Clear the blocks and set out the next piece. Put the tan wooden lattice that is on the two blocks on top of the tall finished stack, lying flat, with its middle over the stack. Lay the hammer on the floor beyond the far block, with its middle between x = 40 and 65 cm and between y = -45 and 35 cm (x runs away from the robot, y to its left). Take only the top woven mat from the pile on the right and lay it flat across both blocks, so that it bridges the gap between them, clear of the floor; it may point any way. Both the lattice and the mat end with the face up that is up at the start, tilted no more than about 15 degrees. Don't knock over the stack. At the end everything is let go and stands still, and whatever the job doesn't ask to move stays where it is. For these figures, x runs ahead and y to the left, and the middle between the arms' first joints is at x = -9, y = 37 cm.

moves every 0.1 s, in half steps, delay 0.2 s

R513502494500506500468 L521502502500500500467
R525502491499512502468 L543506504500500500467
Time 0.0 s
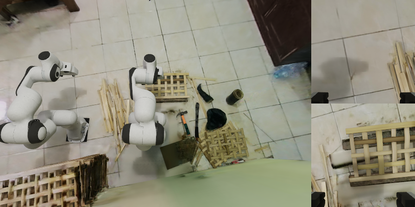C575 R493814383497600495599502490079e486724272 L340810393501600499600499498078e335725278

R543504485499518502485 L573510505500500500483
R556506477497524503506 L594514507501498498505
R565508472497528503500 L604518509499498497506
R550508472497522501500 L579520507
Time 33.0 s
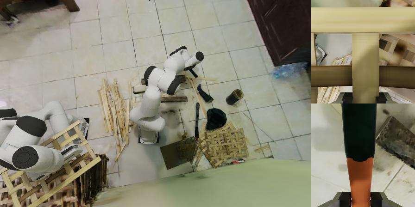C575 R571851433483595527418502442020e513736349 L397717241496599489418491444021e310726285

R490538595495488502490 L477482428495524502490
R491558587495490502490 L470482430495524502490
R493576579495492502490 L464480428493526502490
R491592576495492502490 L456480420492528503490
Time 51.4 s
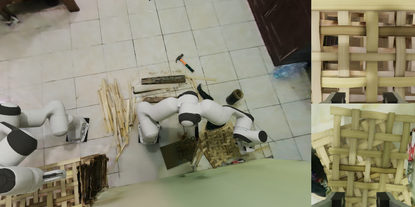C575 R649837267486599498517500401034e550746309 L380712224488598487403486480040e313724289

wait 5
R514512497500502500500
R526524495
R545546490500506500500
R566566485500510500500
R572570481500512500500
R584582477500514500500
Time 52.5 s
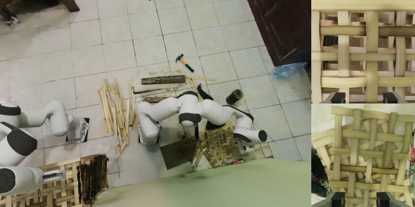C575 R650839268486599498517500401034e552749309 L380712224488598487403486480040e313724289

R588586479500516500500
R585578482502514501500
R570582487502512501500
R554582489502510501500
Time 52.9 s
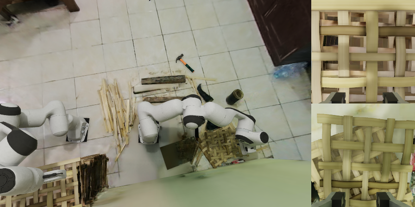C575 R659849265486599497512499401034e558759307 L380712224488598487403486480040e313724289

R539564494502510501500
R527560496504508500500
R522552498504506500500
R518550498505506498500
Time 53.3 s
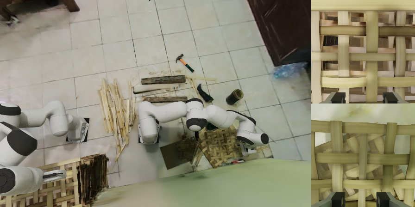C575 R663857264485599497510498401034e563767305 L380712224488598487403486480040e313724289

R516546498503506497500
R517544496503506497500
R516542498503506497500
R514540497503506497500
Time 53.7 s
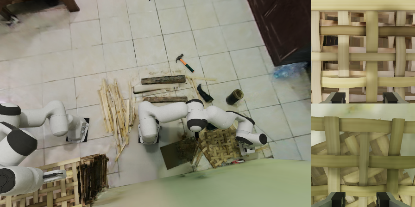C575 R663863264485599497510499401034e564770304 L380712224488598487403485480040e313724289

R514538497503506497500
R514538497503506497500
R514534497503506497500
R514530497503506497500
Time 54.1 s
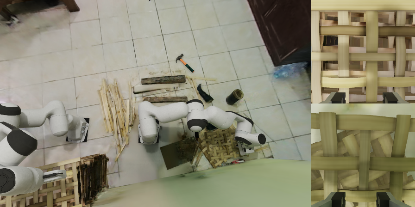C575 R663866265485599497510498401034e565772304 L380712224488598487403485480040e313724289

R514524497503506497500
R514522497505506498500
R514520497505506498500
R514520497505506498500
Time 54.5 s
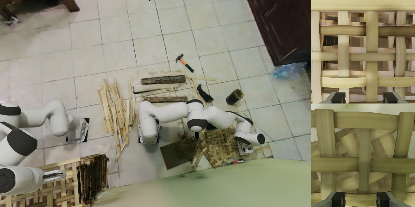C575 R662867264485599497510498401034e565773304 L380712224488598487403485480040e313724289

R515518495503506497500
R512512496
R510508497
R506502500
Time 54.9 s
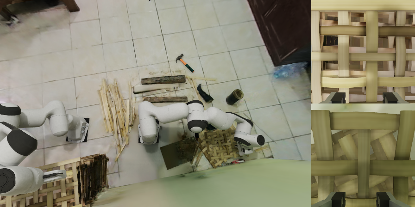C575 R663869264486599499507500400034e566774303 L380712224488598487403485480040e313724289

R503498503
R501496503
R497496501
R496496500
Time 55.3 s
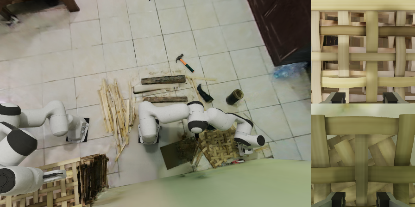C575 R665870264486599499507500400034e566776303 L380712224488598487403485480040e313724289

R496498500
R496498500
R496498500
R496498500
R496498500
R496498500
R496498500
R496498500
R496496500
R496496499
R496496499
R496496499
R496502499
R494506498
R494510498
R494514498
R497516497
R499518497
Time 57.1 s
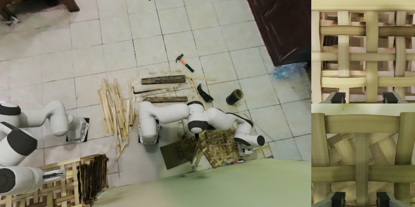C575 R664871264486599500507500400034e566776303 L380712224488598487403485480040e313724289

R501520496
R503524497
R505522498
R507520498
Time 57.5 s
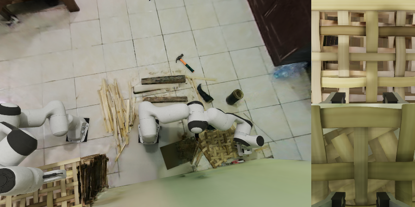C575 R663872264485599500506501400034e566776303 L380712224488598487403485480040e313724289

R509518499
R509516499
R507516498
R505512498
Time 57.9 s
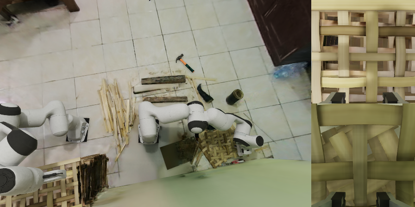C575 R663872263485599499506500400034e566776303 L380712224488598487403485480040e313724289

R504506500
R504506500
R504506500
R504506500500498500466
R504506500500498500466
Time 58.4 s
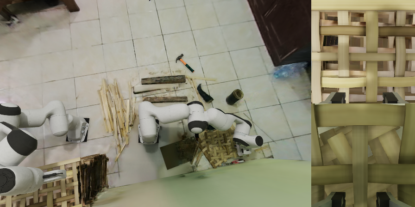C575 R663873264486599499506500400034e566776303 L380712224488598487403485480040e313724289

R501506498500498500483
R501506498500498500483
R501506498500498500483
R501504498
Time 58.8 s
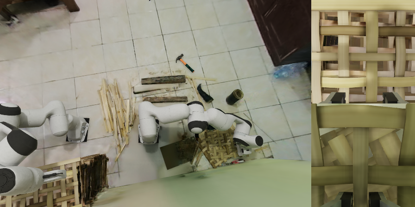C575 R664873264486599499506500400017e566777303 L380712224488598487403485480040e313724289

R501504498
R501504498
R501504498
R501504498
R501504498
R501504498
R501504498
R499484497
R498464499
R494420500
R491376501
R484334502
R480354503
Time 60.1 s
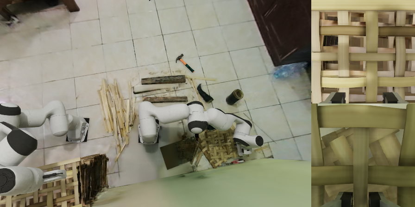C575 R664872264487599500507500400017e566775302 L380712224488598487403485480040e313724289

R470344505498498506490
R450352519495498507490
R432348531494498509490
R411376551494500509490
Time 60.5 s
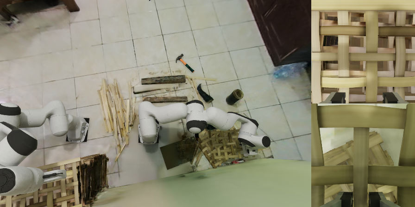C575 R666851263490599502507502400017e562765303 L380712224488598487403485480040e313724289

R395404564496500509490
R384432570496502509490
R400454553497504507490
R400464551495504507490
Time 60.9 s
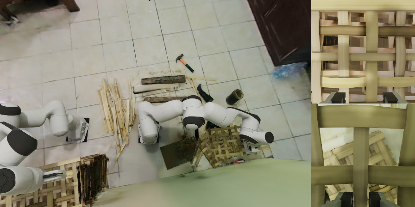C575 R659837271489599502509503400017e555754307 L380712224488598487403485480040e313724289

R398466550496506505490
R394466557496506505490
R405466549497504503490
R402464552497504503490
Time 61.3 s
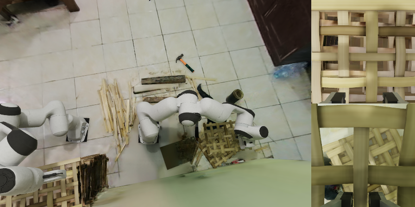C575 R651836278488599502508503400017e549745311 L380712224488598487403485480040e313724289

R399462555497504503490
R391464558497504503490
R405466549
R402468552
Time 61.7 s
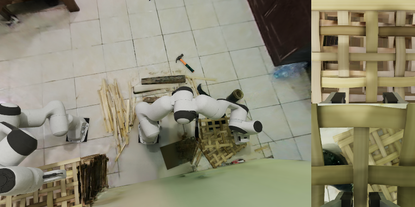C575 R642834286487599502507503400017e541738313 L380712224488598487403485480040e313724289

R400468553
R393470559
R405472549
R404472552
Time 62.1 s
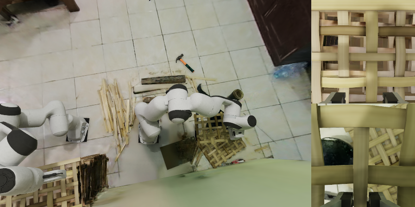C575 R632831295487599502507503400017e531731313 L380712224488598487403485480040e313724289

R401474554499504502490
R397476560
R410480548
R408482554
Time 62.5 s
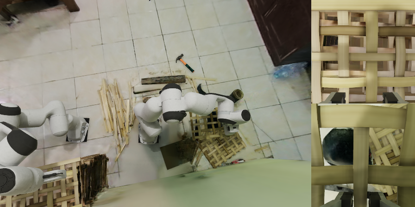C575 R624830302487599502506503400017e524727312 L380712224488598487403485480040e313724289

R408484558
R403486567
R415486557500502500490
R414486561
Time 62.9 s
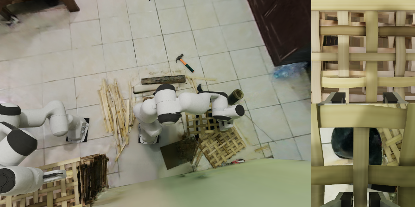C575 R615829311486599502505503400017e516723309 L380712224488598487403485480040e313724289

R411488562
R406490568
R418492556
R419494558
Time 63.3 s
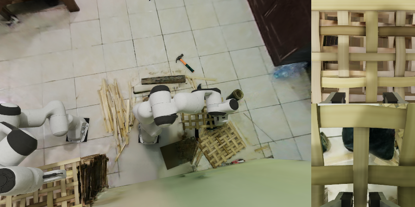C575 R608828320486599503504504400017e510721307 L380712224488598487403485480040e313724289

R418496560500500500490
R415498568
R425496554
R423498558
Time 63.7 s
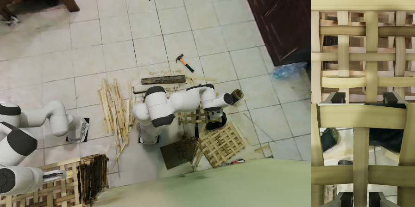C575 R600829331486599504504505400017e506720306 L380712224488598487403485480040e313724289

R424498562
R419502569500502500490
R429500556
R428500557
